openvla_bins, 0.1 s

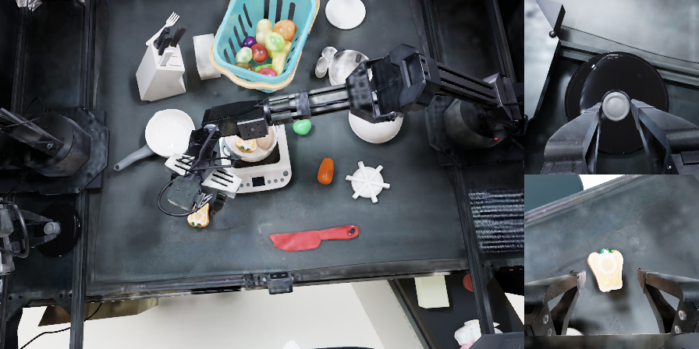R -138 68 788, -25 73 64, -92 -38 7, 61. L -461 118 789, 62 -2 79, 32 92 -23, 26. Camera 828, -1 -22 -98

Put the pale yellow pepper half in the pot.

128 129 131 128 128 128 253 128 128 128 128 128 128 43
